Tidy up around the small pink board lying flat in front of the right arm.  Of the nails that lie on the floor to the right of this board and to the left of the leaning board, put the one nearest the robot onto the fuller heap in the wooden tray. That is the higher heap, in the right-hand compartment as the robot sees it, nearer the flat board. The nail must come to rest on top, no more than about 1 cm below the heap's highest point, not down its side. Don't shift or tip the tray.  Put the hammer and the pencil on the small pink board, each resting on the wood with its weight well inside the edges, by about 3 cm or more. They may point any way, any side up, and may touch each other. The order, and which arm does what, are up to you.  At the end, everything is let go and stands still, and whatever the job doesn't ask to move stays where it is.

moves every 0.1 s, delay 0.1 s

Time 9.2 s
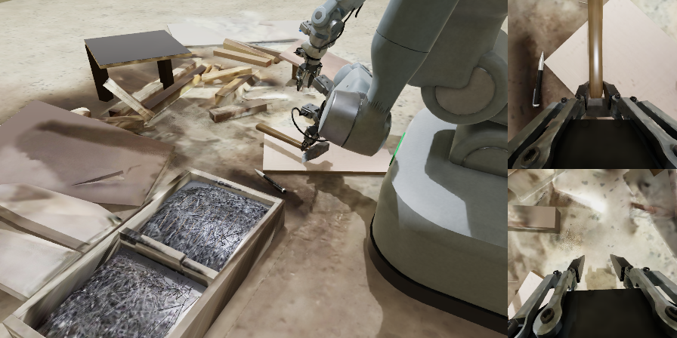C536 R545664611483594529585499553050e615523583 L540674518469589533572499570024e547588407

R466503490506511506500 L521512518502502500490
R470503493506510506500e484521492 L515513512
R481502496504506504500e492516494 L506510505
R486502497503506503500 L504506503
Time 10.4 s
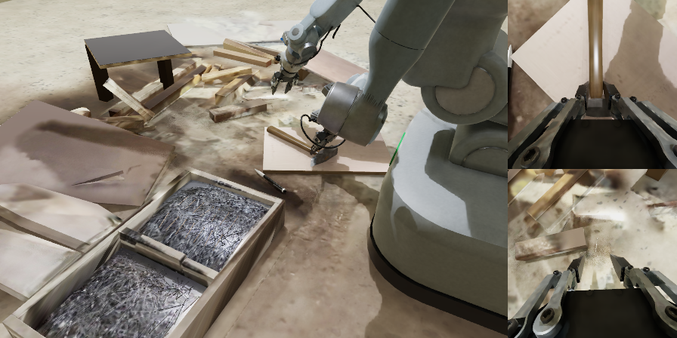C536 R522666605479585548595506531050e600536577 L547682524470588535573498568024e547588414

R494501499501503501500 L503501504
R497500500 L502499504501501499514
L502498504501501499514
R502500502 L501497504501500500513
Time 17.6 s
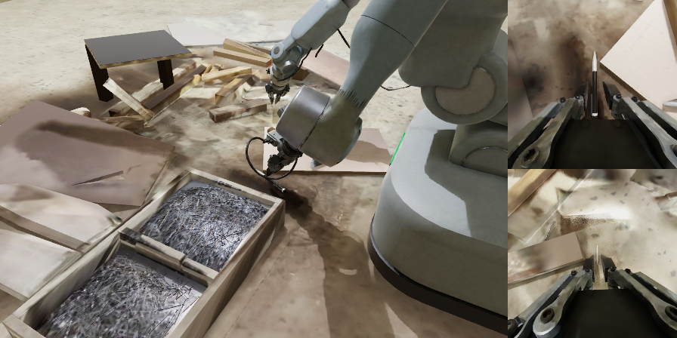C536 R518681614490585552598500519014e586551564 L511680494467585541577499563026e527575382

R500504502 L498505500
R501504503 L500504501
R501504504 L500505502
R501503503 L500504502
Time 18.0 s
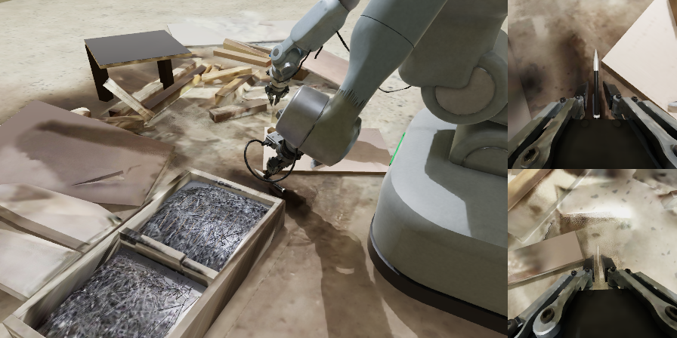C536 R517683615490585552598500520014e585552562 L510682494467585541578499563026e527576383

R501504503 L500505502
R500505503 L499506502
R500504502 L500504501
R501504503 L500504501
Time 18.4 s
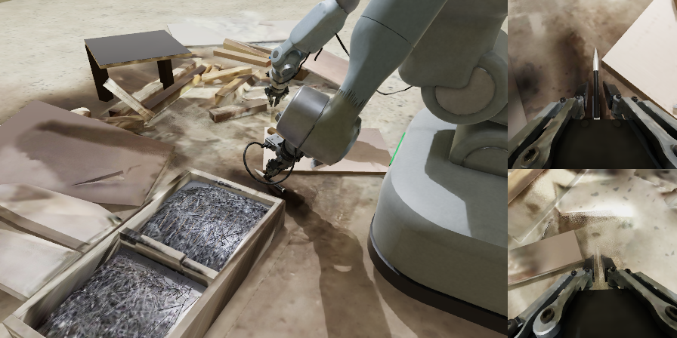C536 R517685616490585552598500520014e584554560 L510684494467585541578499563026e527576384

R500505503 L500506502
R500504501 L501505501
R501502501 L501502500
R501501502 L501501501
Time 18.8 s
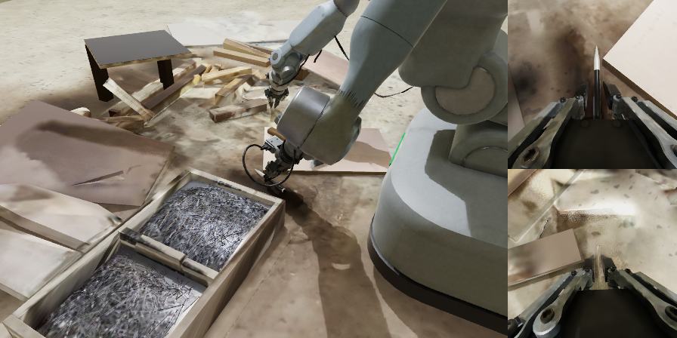C536 R517687616490585552598500520014e583555559 L510686494467585541578499563026e527577385

R501502501 L501501501
R500503501 L502502501
R500503500 L502501501
R500500500 L500500500
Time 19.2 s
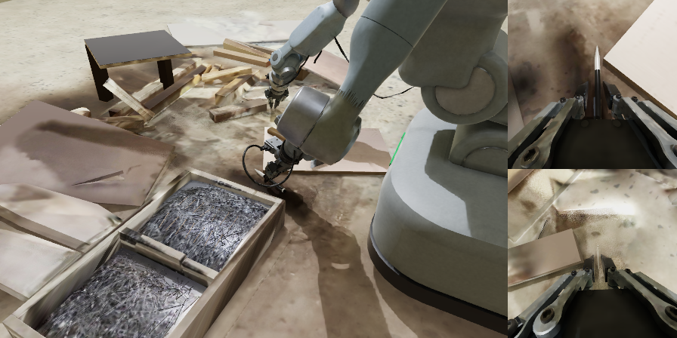C536 R517687616490585552598500519014e583556558 L509686494467585541578499563026e527577385

R500500500
hold
hold
R500502500 L501501501
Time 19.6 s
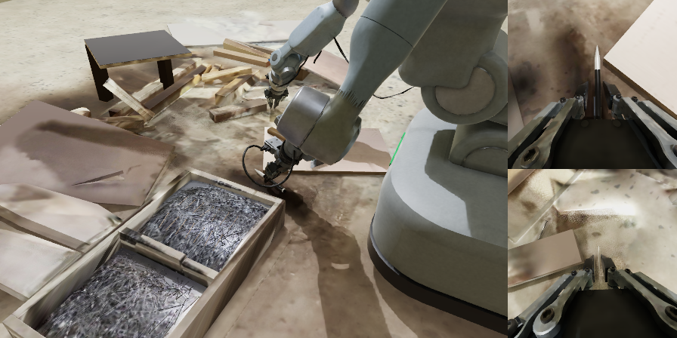C536 R517687616490585552598500519014e583556557 L509687494467585541578499563026e527577385

R500503500 L500503501
R501503499500500500486 L500503500500500500474
R502503499500500500486 L501501500500500500474
R503502499500500500493 L501500500500500500483
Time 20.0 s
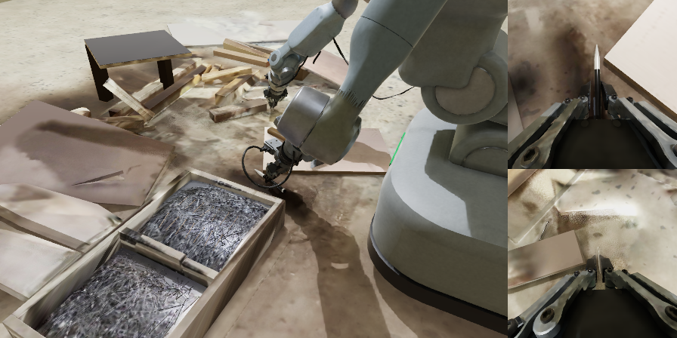C536 R516687617489585552598500519004e582556557 L509687494467585541578499563013e527577385

R503502499 L501500500500500500492
R502502499 L501500500500500500492
R502502499 L501500500500500500492
R503496499 L501494501
R503490499 L501488501
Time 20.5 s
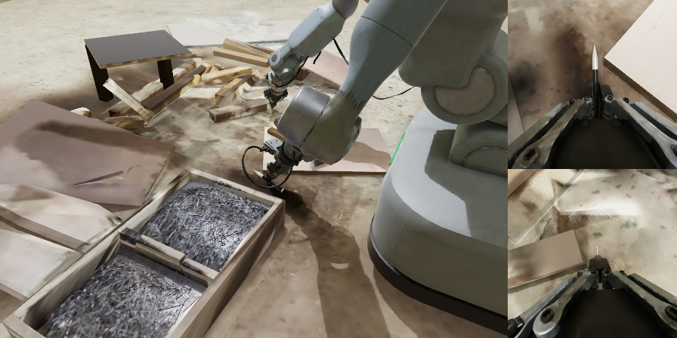C536 R516687616489585552598501519001e583556558 L509687494467585542578499563009e527576384

R497476497 L502476499
R491464496 L501466497
R490475495 L501475500
R494491496 L501489503
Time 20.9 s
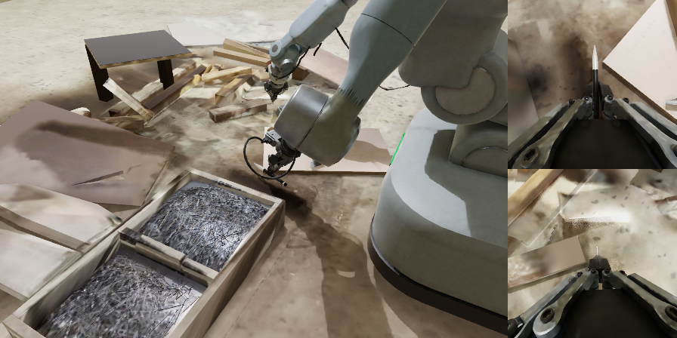C536 R516679616490585552598500519001e586550564 L510678493467585541578500563009e526575381

L501499501
hold
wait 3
R500488497 L503499512500505500492
R500477493500499500499 L507498524500511500492
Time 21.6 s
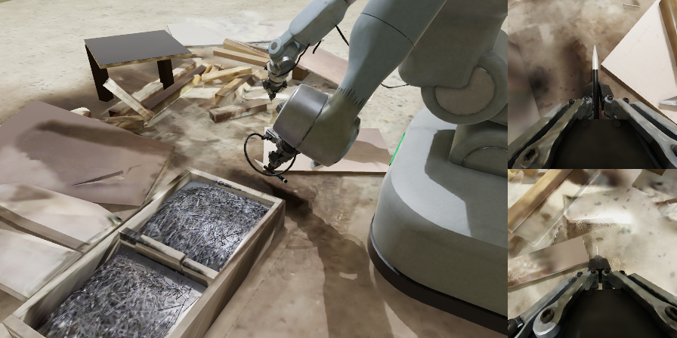C536 R515677614490585552598500519001e586548566 L511677494468585542579499562009e525574381

R495477481500492500499 L509496534500515501492
R493484470499485500499 L509497534500515501492
R495491460499483500499 L510498534500516500492
R496492462499485500499 L508498533500516500492
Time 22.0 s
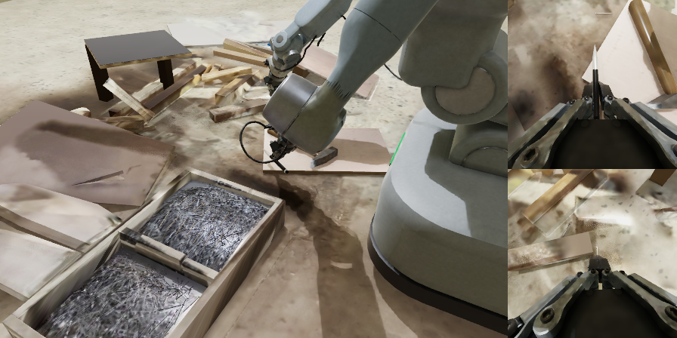C536 R515670607483584551595500532001e591542571 L515676507477585548589499545009e521573389

R495492461499485500499e515496507 L506500533500517501492
R495492465499486501499e514497506 L507502531500516501492
R499496476498492501499 L503503518499510501492
R499497480499493500499 L501507511499504501492
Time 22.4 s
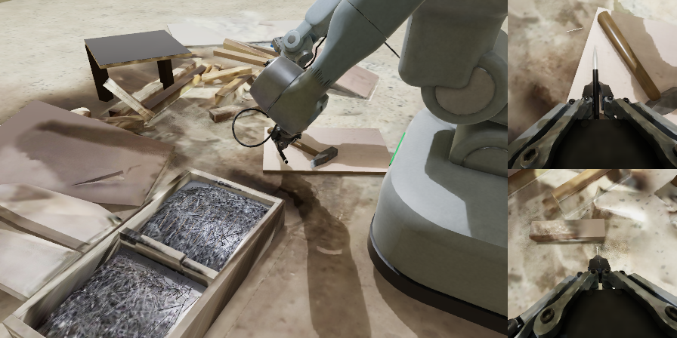C536 R513667594474585546587500549001e596540574 L519675520488585552597499525009e516571400

R497495484500493500499 L502510510e498498518
R498496483500493500499 L504510512e498499519
R499497486500494500499 L501508510
R499497490500496500499 L500507505
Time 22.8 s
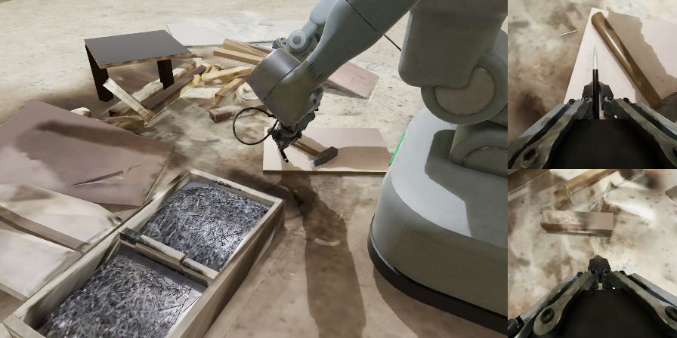C536 R513666587470585544582500557001e597538575 L520678524489585552597499522009e516571406

R498497493500497500499 L501507503
R498497495 L501508502
R500498495500498500499 L502508502
R500498495500497500499e506501501 L502508502
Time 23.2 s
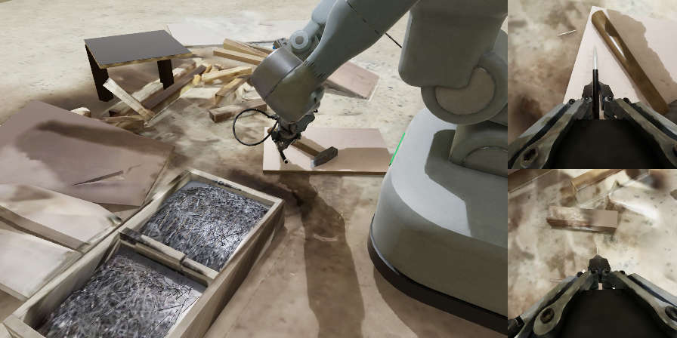C536 R512665584468585543580500560001e597538575 L520680526488585552597500523009e516571409

R499498495500497500499 L502508502e499499508
R500499495 L502507501e498498507
R500499497 L500504500500501500514
L498501500500500500513
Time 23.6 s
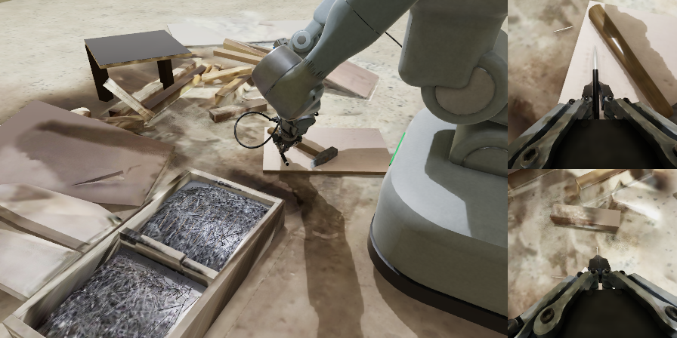C536 R512665582467585542578500563001e598538576 L521683527489585552597499522010e517571411

L499501500500500500511
hold
hold
hold
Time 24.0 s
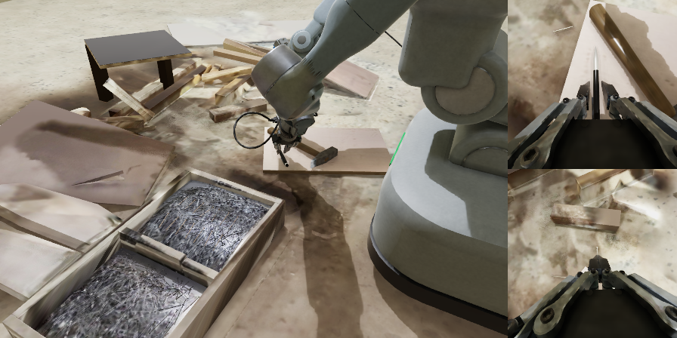C536 R512664582467585542578500563001e598538576 L521683527489585552597499522021e516571411

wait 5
L500486498
L500473497
R498500492500497500499 L499466491499500500500
R496499484500494501499 L500466485498501500500
R496499479499493501499 L500467481498502499500
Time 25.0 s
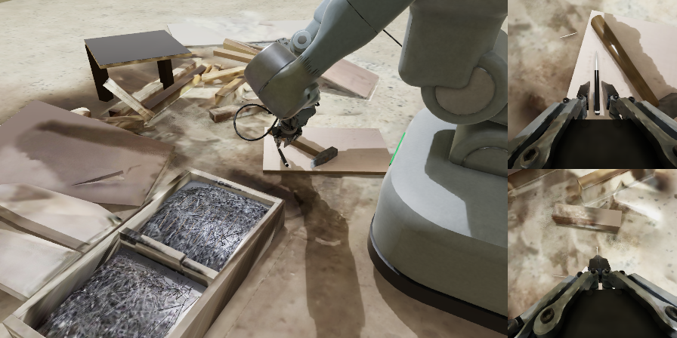C536 R512664580465584541576500565001e598538576 L520675523489586550598500522021e513568406

R494499472499492501499 L500473476498502499539e481479479
R492497468500490501499 L499479471498501500539e481478479
R492498463500489501499 L499484466497502500529
R495499474500493500499e500505498 L502490477498502499511
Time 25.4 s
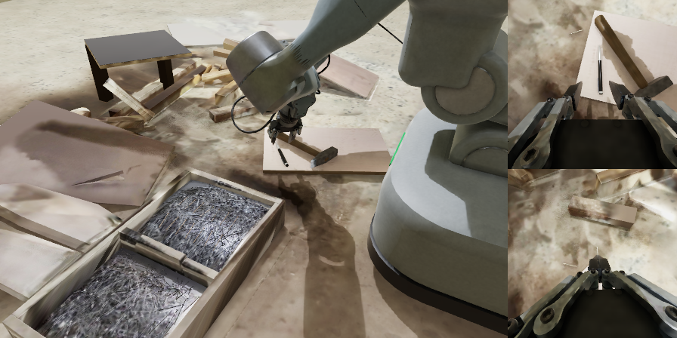C536 R510663570460584536568501573001e598538576 L520665513490588547598500520053e506561398

R495499475500493500499e501506498 L500491477498501500500
R493498469500490501499 L502491470498501499500e487479483
R493498462499488501499 L499492461497501499500e485474480
R496500474499493500499 L498494477
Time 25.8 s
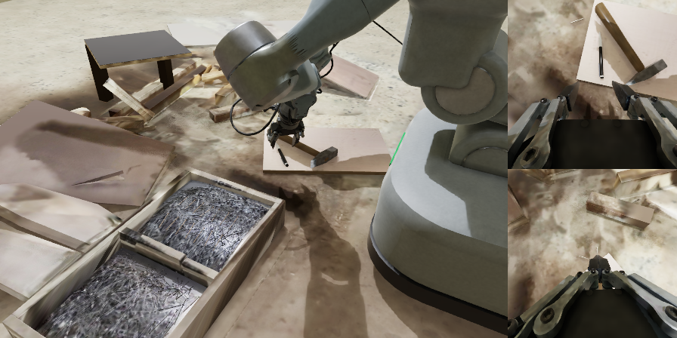C536 R507662559455583532558501581001e597539575 L520662501492589544598499519060e503555390

R495499475500493501499 L500494478498501500500
R493497470500490501499 L501492471497501500500
R493498461499489501499 L498492462496501500500e491475479
R494498476500493501499e499507497 L501494478e490478492
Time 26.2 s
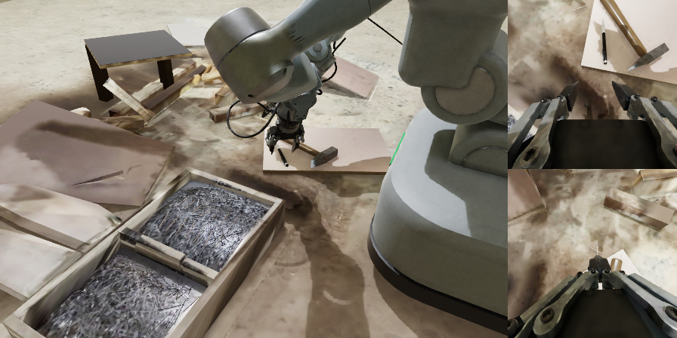C536 R505662548451583526548501588001e595540574 L519660490493591541598500518060e500549383

R495499475500493500499e500508496 L500493478499502500500
R495499470500491500499 L499492470498502500500
R492498462499489501499 L498492461497501499500
R496499475499493501499 L501494478
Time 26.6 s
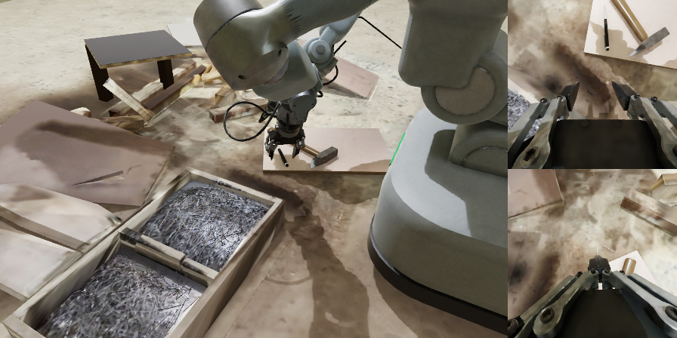C536 R503661537447582520537501593001e593542572 L519657479494592539599500516060e498541377

R496499477500493501499 L500494478498501500500e495481491
R494498470500490501499 L501492471498501500500e496477487
R492497460499488501499 L498492462497501500500
R492497461500488501499e493508493 L500492462497500499500
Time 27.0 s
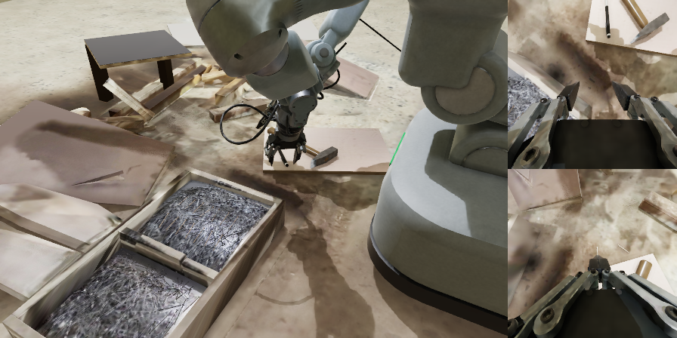C536 R501660526444582514526502597001e590543570 L518655468495593536599500515060e498533370

R492497462500488501499e494509492 L500491463
R493498461499489500499 L500492463498500499500
R492497461499489501499 L500492463498498499500e509479475
R491497462500488501499 L500492464498497500500
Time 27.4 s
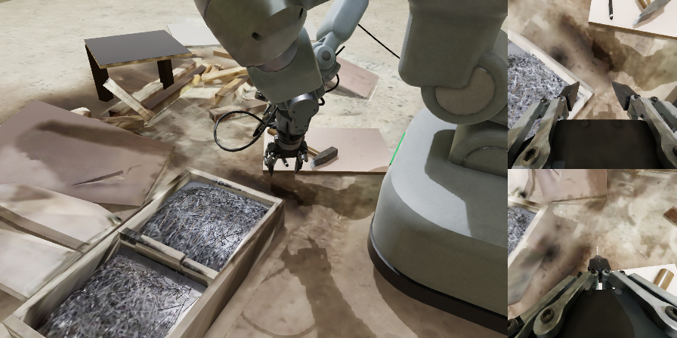C536 R498659512442581505510502599001e587545568 L518652453495594533599499516060e501525358

R493498463500488501499 L500492463498497500500
R492497463500489501499e491508490 L501492464498497499500
R493498465500489501499e492509490 L500491464499497499500
R493498463500489501499 L500492464499497500500
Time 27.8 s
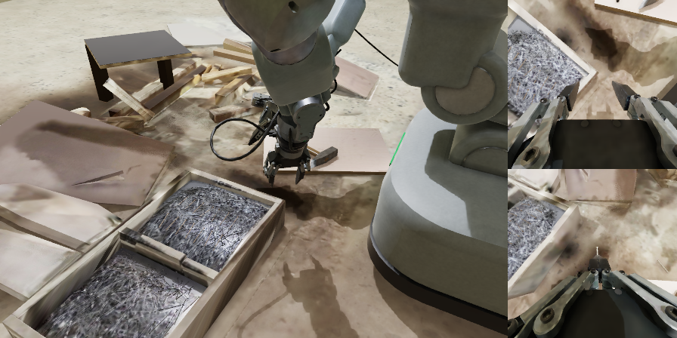C536 R495657497440580495493501600001e581546564 L517649438494595531598499520060e508518348

R492498464500489501499 L499493463499497500500
R492498463500489501499 L500492464499497499500
R492498465500489501499 L499492464498497499500
R492499465500488500499e488506487 L499492465498497500500
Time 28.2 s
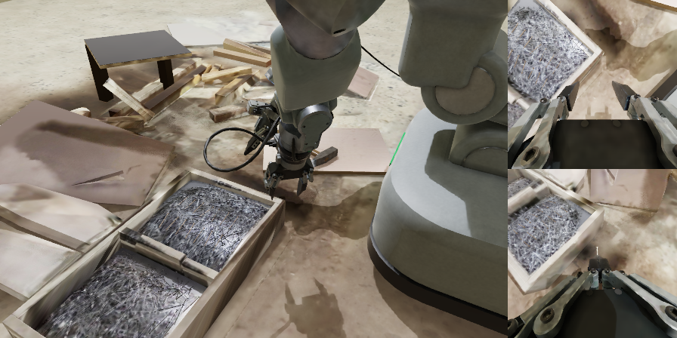C536 R492656482441579486478501598001e576548559 L517646423494596529597499523060e519510336

R491500466501488501499e490508486 L499493464499497500500
R491500465500490501499 L499493463499497500500
R493501463500494500499 L498493463498497500500
R492502465 L498492464498497500500
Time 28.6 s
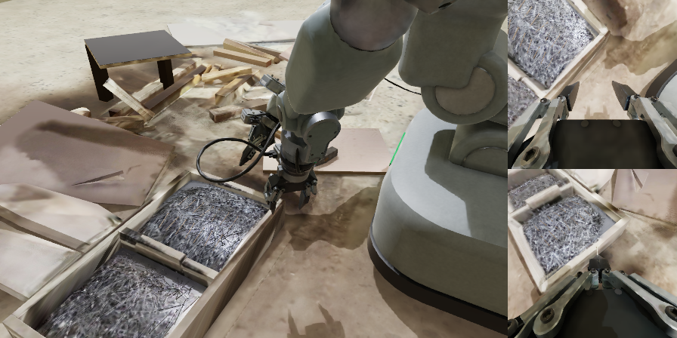C536 R489656468443579477463500593001e571551553 L517643409493596527596500526060e532504327

R493503464500499500499e494519476 L498492464499496500500
R493504464e497522475 L497494474499497500500
R492504464 L498497482
R492504465 L498497488
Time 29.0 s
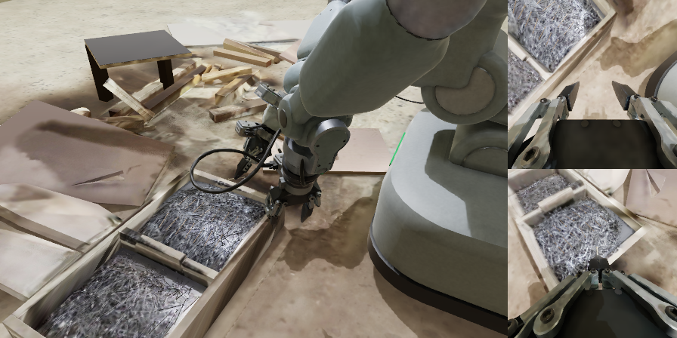C536 R486656454443579477461499592001e568557544 L516641397493597525595500530060e544499322

R493507466 L499499491e502493500
R494510470e502521472 L499500497e497495501
R495510475e506521475
R497509480
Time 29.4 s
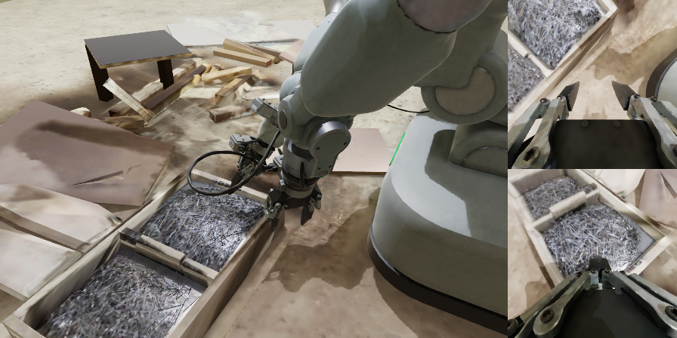C536 R483658441443579477461499592001e565562533 L516640394493597525595500530060e545498322

R498505488
R498507492
R498510495e507510491
R499511494e509512490
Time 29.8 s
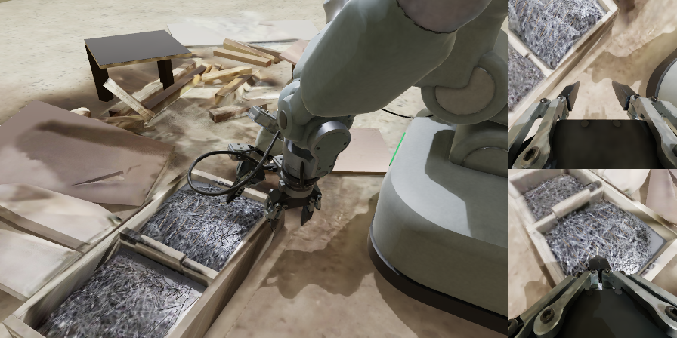C536 R482661437443579477462499592001e566566527 L516640394492597525595500530060e545497322

R501510494
R499508495
R499504496
R500505497
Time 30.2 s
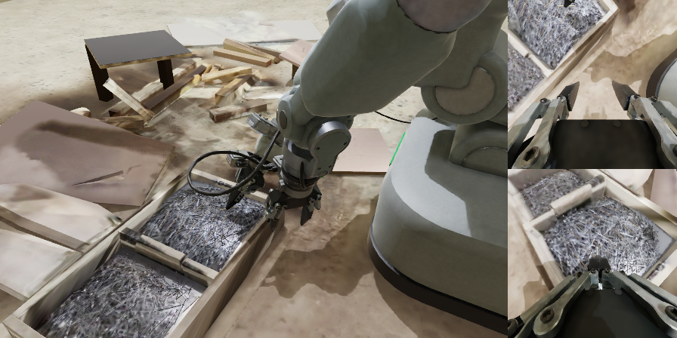C536 R482664435443579477462499592001e568569524 L516640394492597525595500530060e545497322

R500507497e507507496
R501508497e508508495
R502506498
R500502498
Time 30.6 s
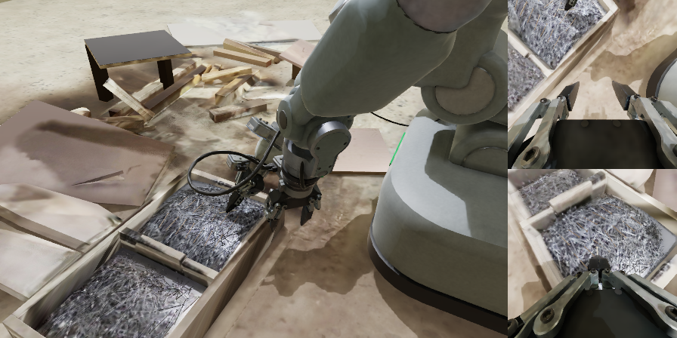C536 R482666435443579477462499592001e570571523 L516640394492597525595500530060e545497322

hold
hold
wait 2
R500500499499500500514
R500500500499500500510
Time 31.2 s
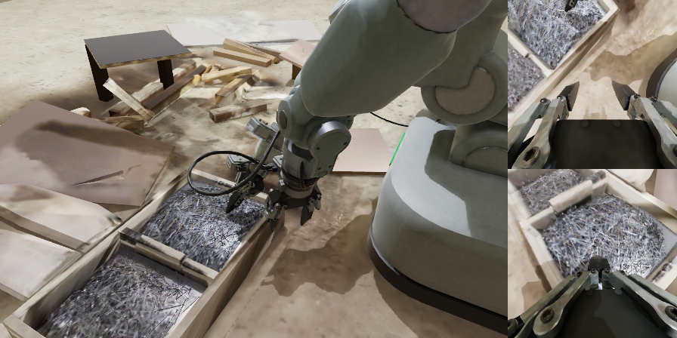C536 R482667434443579477462500592002e570571522 L516640394492597525595500530060e545497322

R500500500500500500507
hold
hold
hold
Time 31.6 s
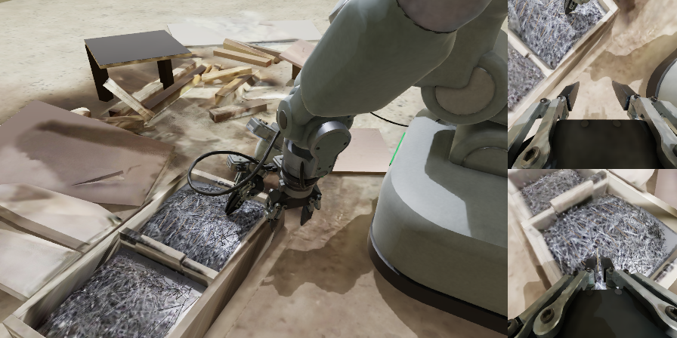C536 R482667434443579476462500592011e570571523 L516640394492597525595500530060e545497322

R502490502500500500540
R504479503500500500540
R509463503499500500539
R514454503499500500520
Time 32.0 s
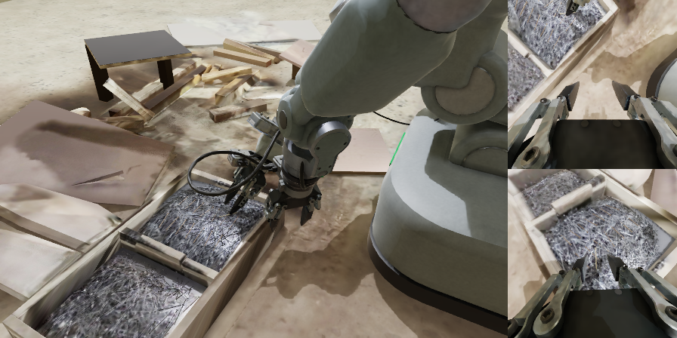C536 R484662436444579477462500592045e571570526 L516640394492597525595500530060e545497322

R516448503499499501509
R517447502
R510466500
R503486497
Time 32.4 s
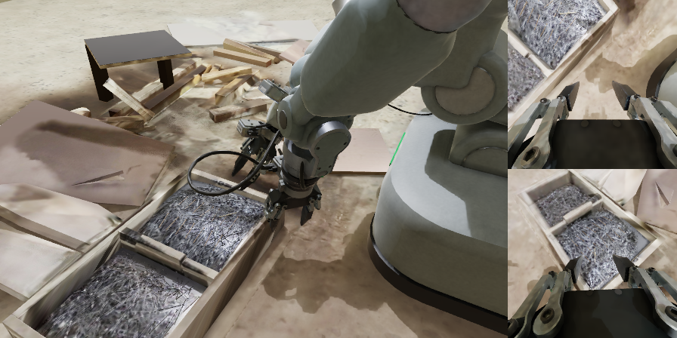C536 R489644438443579477462499592059e573568535 L516640394492597525595500530060e545497322

R501498499
hold
hold
hold
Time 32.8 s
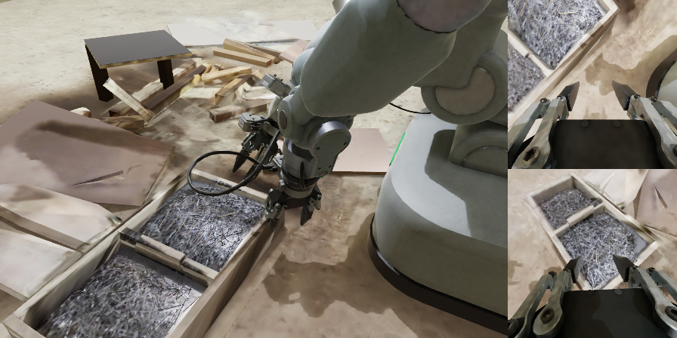C536 R490642437443579476461500592059e573567536 L516640394492597525595500530060e545497322

hold
hold
hold
hold
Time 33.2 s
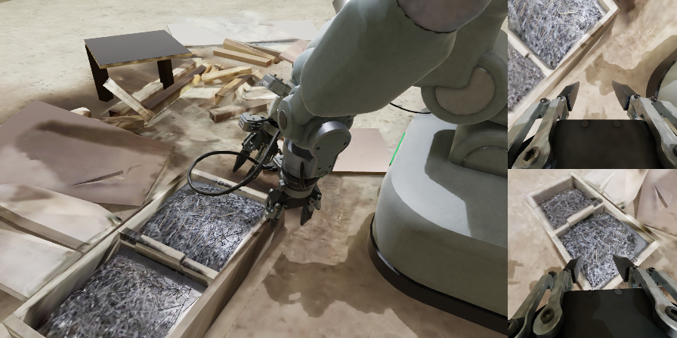C536 R490642437443579476461500592059e573567536 L516640394492597525595500530060e545497322

hold
hold
hold
hold
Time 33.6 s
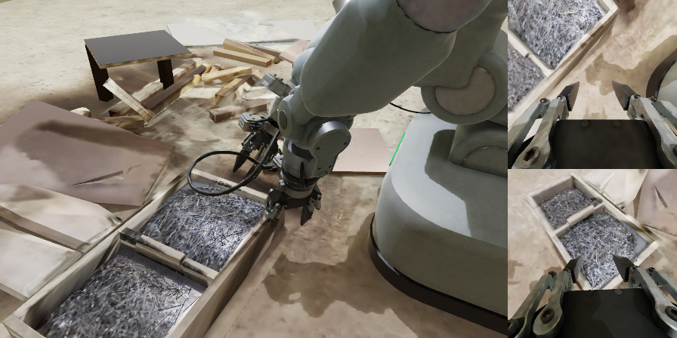C536 R490642437443579476461500592059e573567536 L516640394492597525595500530060e545497322

hold
hold
hold
hold
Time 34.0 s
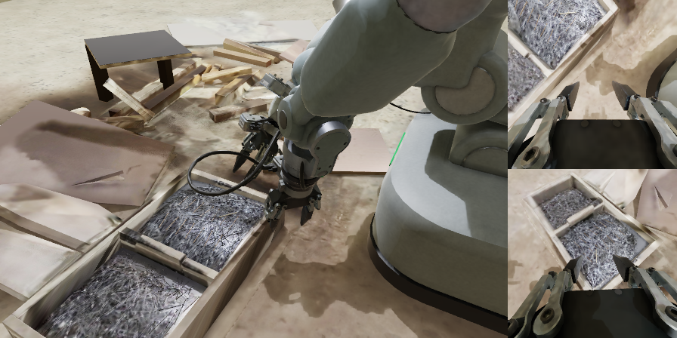C536 R490642437443579476461500592059e573567536 L516640394492597525595500530060e545497322

done
